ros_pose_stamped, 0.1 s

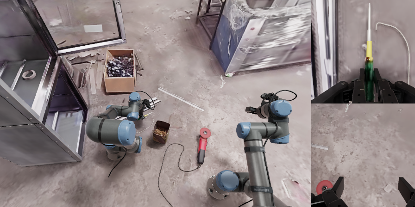R 379 -443 424, 48 -1 -88, -1 -100 1, 88. L 319 308 54, 8 -6 -99, -63 -77 0, 18. Camera -365 -62 1357, 54 19 -82, 33 -94 0
right_pose: {position: {x: 0.3791, y: -0.4432, z: 0.4245}, orientation: {x: 0.968, y: -0.003, z: 0.250, w: 0.004}}
right_gripper: {position: 0.0876}
left_pose: {position: {x: 0.3194, y: 0.3075, z: 0.0535}, orientation: {x: 0.940, y: -0.337, z: 0.049, w: 0.016}}
left_gripper: {position: 0.0181}

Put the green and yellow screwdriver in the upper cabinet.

left_pose: {position: {x: 0.3486, y: 0.3333, z: 0.0882}, orientation: {x: 0.936, y: -0.347, z: 0.062, w: -0.004}}
left_gripper: {position: 0.0000}
